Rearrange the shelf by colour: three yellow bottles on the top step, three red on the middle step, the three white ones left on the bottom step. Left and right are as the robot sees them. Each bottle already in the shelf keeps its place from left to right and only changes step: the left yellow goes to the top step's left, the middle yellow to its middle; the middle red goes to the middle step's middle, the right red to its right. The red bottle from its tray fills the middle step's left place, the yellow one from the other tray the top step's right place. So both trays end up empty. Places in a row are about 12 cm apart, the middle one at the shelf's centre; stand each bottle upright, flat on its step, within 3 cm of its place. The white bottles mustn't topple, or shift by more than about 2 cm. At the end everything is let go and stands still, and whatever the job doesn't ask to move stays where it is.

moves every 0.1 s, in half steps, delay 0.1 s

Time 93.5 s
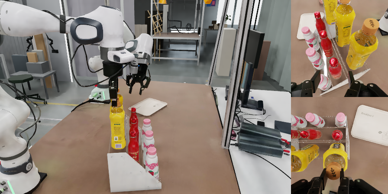C523 R469590439498600500509500400029e351524434 L486609512480579441405499531056e436537652

R488540499
R492542500
R496538499
R496532499
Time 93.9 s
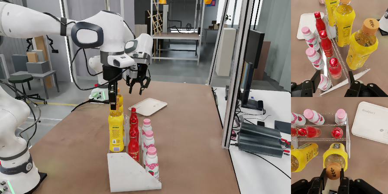C523 R468595439496600499509500400029e351524434 L486609512480579441405499531056e436537652

R496524499
R498518499
R498514499499500496526
R498512499499500496526
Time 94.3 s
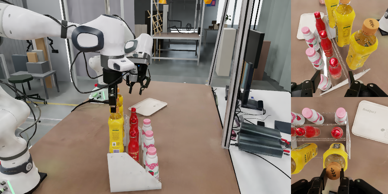C523 R468597438496600499509500400029e351524434 L485609512480579441405499531056e436537652

R498496499499500496526
R498482499499502496517
R496462501
R492442500
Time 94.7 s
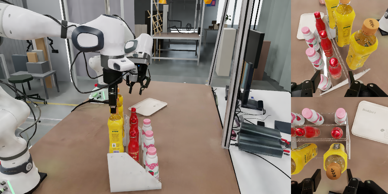C523 R468597438497600499509499400054e350524434 L485609512480579441405499531056e436537652

R465436499
R443436497
R421440495
R407444493
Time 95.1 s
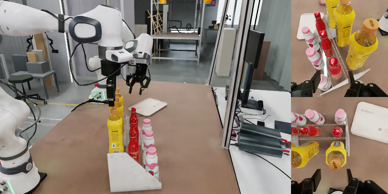C523 R465588438496600499508499400054e348524434 L485609512480579441405499531056e436537652

R416456496
R428470497
R449490498
R467504499
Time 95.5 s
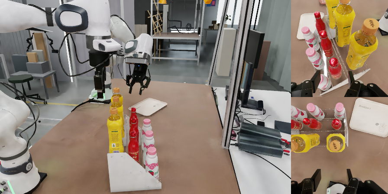C523 R457581438497600498508498400054e341525434 L485609512480579441405499531056e436537652

R477512500
R483512502
R483510502
R485508502
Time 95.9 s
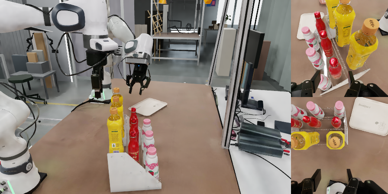C523 R454580437497600498507498400054e338526435 L486609512480579441405499531056e436537652

R485506502
R489504503
R493502502
R501500504
